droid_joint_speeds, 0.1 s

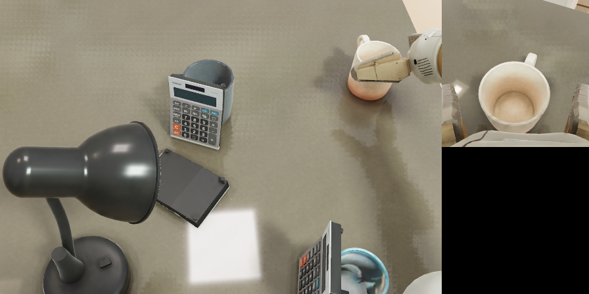R joints -8 45 -4 37 38 57 -46, 774 -341 87, 72 37 -58, 47 -88 2, 141. Camera 159 32 671, 59 -6 -81, -10 -100 0

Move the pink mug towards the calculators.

[-0.01, 0.12, -0.02, -0.16, 0.03, 0.06, 0.01, 0.14]
